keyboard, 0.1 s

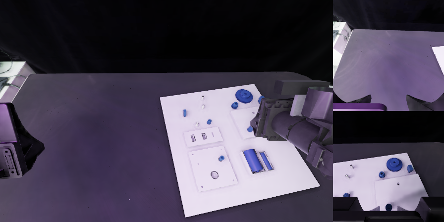R 275 414 226, 0 61 79, 100 -1 0, 36. L -258 277 97, -8 68 73, 100 2 9, 73. Camera 491, 1 84 55, 100 -1 0

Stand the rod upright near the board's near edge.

R> f2 w1 x1
